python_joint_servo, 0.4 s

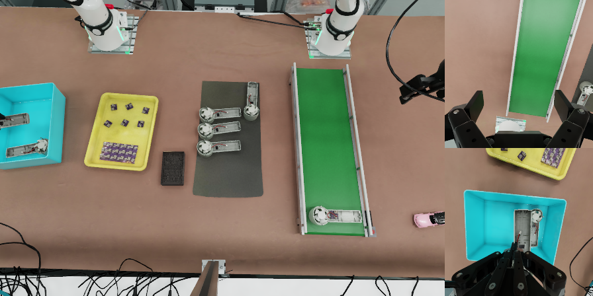R joints 11 7 -38 -127 4 135 -134, 487 -775 174, 1 -2 -100, 97 24 0, 3. L joints -2 2 -1 -87 3 86 -11, 551 508 466, -4 5 -100, 12 -99 -6, 88. Camera 885 23 1039, -32 0 -95, -2 100 1
right.servo_j([0.187, 0.125, -0.670, -2.223, 0.061, 2.359, -2.339])
right.gripper.move(0.003)
left.servo_j([-0.028, 0.038, -0.009, -1.520, 0.047, 1.498, -0.186])
left.gripper.move(0.088)

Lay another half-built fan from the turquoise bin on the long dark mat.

right.servo_j([0.299, -0.125, -0.618, -2.433, -0.166, 2.353, -1.983])
right.gripper.move(0.000)
left.gripper.move(0.089)
